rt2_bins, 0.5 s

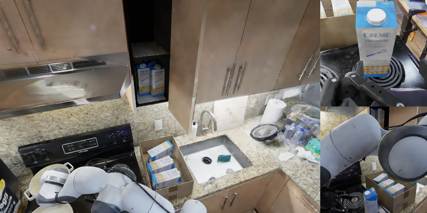R 376 378 179, -13 -88 -46, -99 14 0, 86. Camera -253 157 1198, 81 -15 -57, -18 -98 -1

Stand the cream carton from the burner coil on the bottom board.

0 129 128 129 128 128 128 0
